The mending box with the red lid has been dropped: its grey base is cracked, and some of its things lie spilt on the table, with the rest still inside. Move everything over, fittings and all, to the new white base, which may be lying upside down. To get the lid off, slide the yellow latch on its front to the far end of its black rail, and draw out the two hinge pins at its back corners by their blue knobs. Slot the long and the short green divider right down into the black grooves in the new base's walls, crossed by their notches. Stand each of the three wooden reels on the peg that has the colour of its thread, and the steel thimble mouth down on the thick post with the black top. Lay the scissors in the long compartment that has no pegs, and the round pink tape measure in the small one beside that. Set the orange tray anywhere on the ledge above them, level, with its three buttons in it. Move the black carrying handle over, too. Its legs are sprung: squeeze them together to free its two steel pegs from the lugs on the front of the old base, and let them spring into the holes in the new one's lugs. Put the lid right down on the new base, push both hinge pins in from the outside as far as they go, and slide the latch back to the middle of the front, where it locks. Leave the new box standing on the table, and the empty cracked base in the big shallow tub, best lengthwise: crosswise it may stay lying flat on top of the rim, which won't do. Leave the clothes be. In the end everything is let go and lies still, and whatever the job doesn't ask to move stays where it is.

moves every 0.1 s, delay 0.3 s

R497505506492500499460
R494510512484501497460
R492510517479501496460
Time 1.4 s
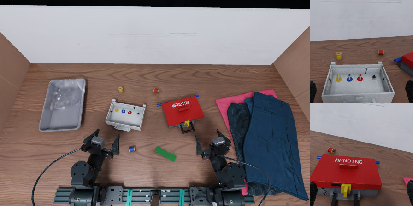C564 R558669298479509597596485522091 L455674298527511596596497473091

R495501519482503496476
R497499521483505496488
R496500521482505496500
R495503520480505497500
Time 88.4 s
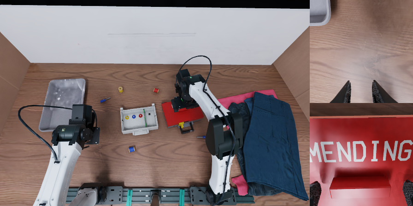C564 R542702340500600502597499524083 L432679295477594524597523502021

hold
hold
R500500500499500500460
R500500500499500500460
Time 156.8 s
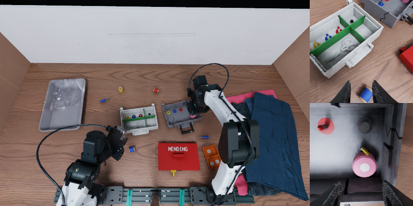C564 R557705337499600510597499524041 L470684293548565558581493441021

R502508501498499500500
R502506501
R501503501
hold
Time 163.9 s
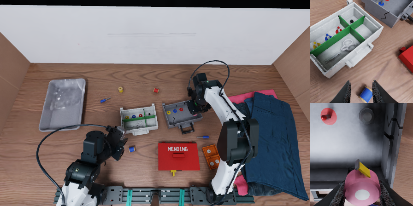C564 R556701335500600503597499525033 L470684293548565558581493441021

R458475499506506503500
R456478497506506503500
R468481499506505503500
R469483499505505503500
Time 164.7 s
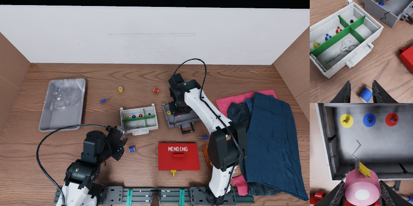C564 R531694331499600506597500522033 L470684293548565558581493441021

R466496497501505501500
R459495496502505501500
R468495497502504501500
R471500498502505502500
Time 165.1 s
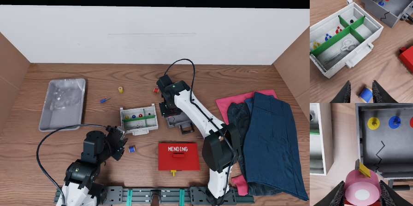C564 R521693329498600507598501521033 L470684293548565558581493441021

R469505499502506502500
R467509498501506501500
R470507499502504502500
R480509503503504502500
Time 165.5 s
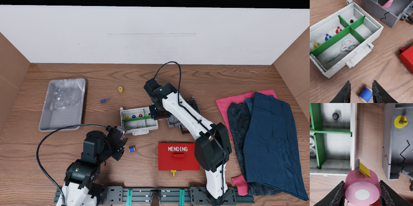C564 R510694327498600507598501520033 L470684293548565558581493441021

R489509506503504502500
R494513505501504501500
R496516500
R496516499
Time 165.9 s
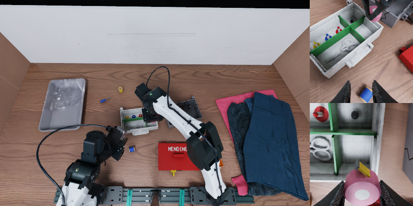C564 R502699325497600507598501517033 L470684293548565558581493441021

R496512498
R496510499
R497509499
R497510500499501499500
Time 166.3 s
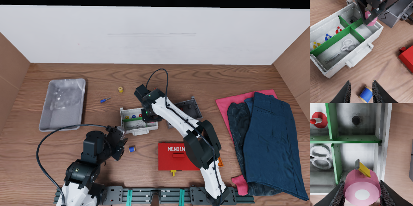C564 R501704326497600507599502515033 L470684293548565558581493441021

R497510499
R496507500
R496501501
R496498502
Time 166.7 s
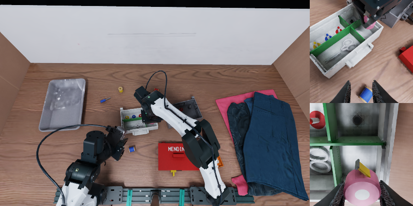C564 R501706326498600506599501515033 L470684293548565558581493441021

R496498502
R496498502
R496498502
R497498502
R497498502
R498498503
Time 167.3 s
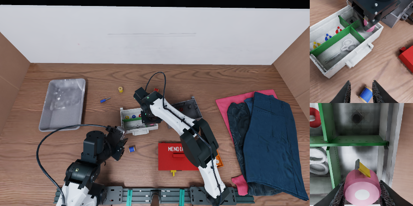C564 R500708325499600505599501514033 L470684293548565558581493441021

R498498502
R499498502
R499499502
hold
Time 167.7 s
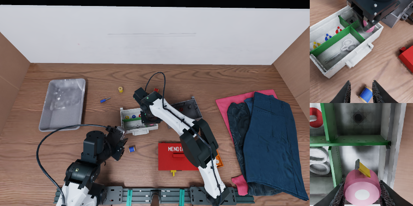C564 R500708325498600505599501514033 L470684293548565558581493441021

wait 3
R500505500
R500509499499500499500
R501514498497500498500
R501517497496500497500
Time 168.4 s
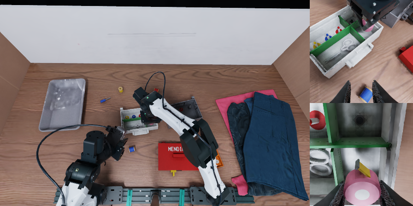C564 R499708326498600506599501514033 L470684293548565558581493441021

R501512498
R501504498
hold
R500501499
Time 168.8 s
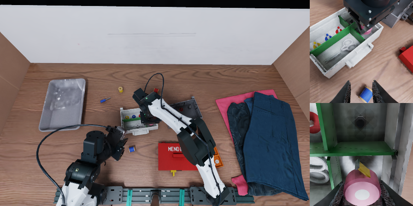C564 R499712326500600504599500514033 L470684293548565558581493441021

R500504499
R500504498
R501507498
R502510496498500498500
R503513496497500498500
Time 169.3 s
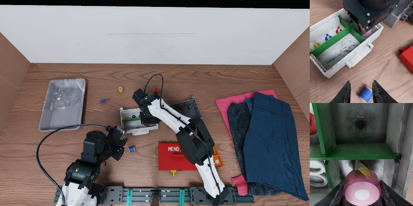C564 R499713326500600504599500514033 L470684293548565558581493441021

R503514495497500498500
R503509496
R502505497
R503504496
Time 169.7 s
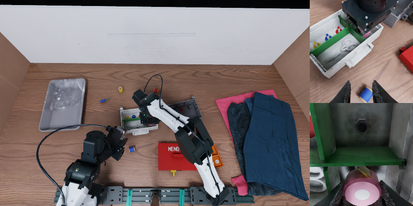C564 R499715326500600504599499514033 L470684293548565558581493441021

R503504496
R503504496
R503504496
R503504496
R503504496
R502503497
R501502498
R501501498
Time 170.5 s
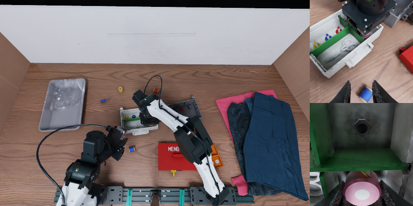C564 R499716326500600503599499514033 L470684293548565558581493441021

hold
hold
hold
R500500499499500500514
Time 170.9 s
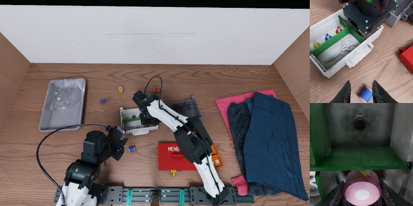C564 R499717326501600503599499514033 L470684293548565558581493441021

R500500500499500500505
hold
hold
hold
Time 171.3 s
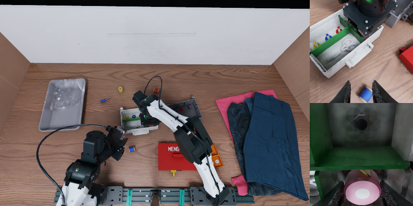C564 R499717325501600503599499514035 L470684293548565558581493441021

R499493502502500501500
R497486504503500502500
R497479504504500503500
R496472505505500504500
R496465505506500505500
R496458506507500506500
R495453506508500506500
R494451507508500507500
R501449507507500505500
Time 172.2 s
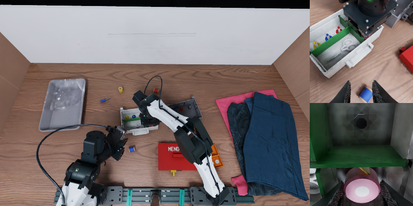C564 R499715325501600503599499514036 L470684293548565558581493441021

R508445506506499503500
R518448512508498504500
R527452521511497505500
R530460522510497504500
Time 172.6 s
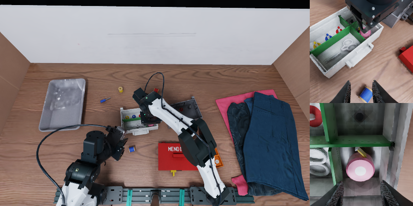C564 R501707324501600502599499514037 L470684293548565558581493441021

R536471520508496502500
R537480518508495501500
R541482519508494501500
R530480514508495501500
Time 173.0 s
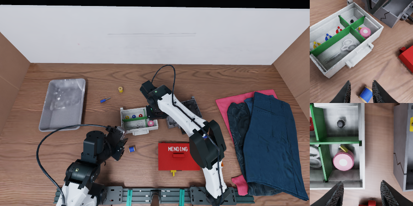C564 R508699328497600507599502514037 L470684293548565558581493441021

R529479515508494501500
R533480517508494501500
R538481518508494501500
R530481514508496501500
